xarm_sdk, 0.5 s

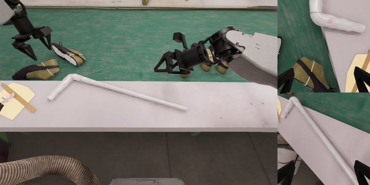R 525 -39 170, 16 70 -70, 40 -69 -60, 89. L 646 489 150, -23 -15 -96, -94 27 18, 89. Base. Head 0 57. Camera 161 62 565, 55 -1 -84, 0 -100 1
right.set_servo_cartesian([525.2, -39.4, 169.8, -139.3, -23.3, 11.5])
right.set_gripper_position(842)
left.set_servo_cartesian([645.9, 488.7, 149.8, 169.3, -11.7, -103.9])
left.set_gripper_position(845)
base.move(0.0, 0.0, 0.0)
head.move(0.0, 57.0)

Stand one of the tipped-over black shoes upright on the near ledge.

right.set_servo_cartesian([525.2, -39.4, 169.7, -139.4, -23.3, 11.5])
left.set_servo_cartesian([646.0, 488.6, 149.8, 169.3, -11.7, -103.9])
left.set_gripper_position(844)
base.move(24.6, -0.1, 0.0)
